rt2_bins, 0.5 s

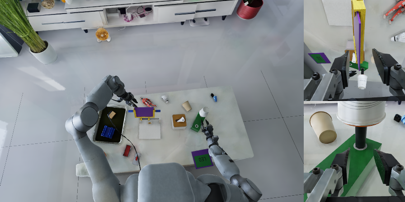R 488 -441 89, 92 0 -38, 0 -100 0, 36. L 570 116 336, -14 -49 -86, 99 -3 -15, 32. Camera 69 29 1474, 42 -2 -91, -7 -100 -1

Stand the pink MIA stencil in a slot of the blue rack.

0 128 128 128 128 128 128 163 128 119 131 128 135 124 172
